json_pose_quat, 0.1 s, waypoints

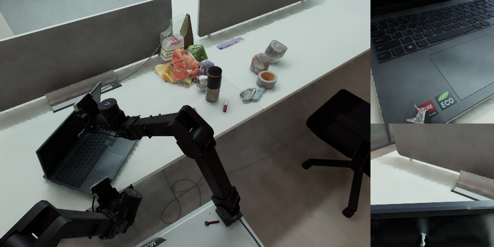R 522 9 200, 80 56 -22, 57 -82 -1, 0. L 299 47 27, 92 17 -36, 18 -98 1, 0. Camera -183 -14 852, 56 -34 -76, -52 -86 0
{"right": {"position": [0.522, 0.009, 0.200], "rotation": [0.192, -0.746, -0.232, -0.594], "gripper": 0.000}, "left": {"position": [0.299, 0.047, 0.027], "rotation": [0.048, -0.821, -0.078, -0.563], "gripper": 0.000}}

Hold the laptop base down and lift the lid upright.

{"right": {"position": [0.542, 0.028, 0.232], "rotation": [0.199, -0.729, -0.228, -0.614]}, "left": {"position": [0.290, 0.041, 0.003], "rotation": [0.033, -0.851, -0.044, -0.522]}}
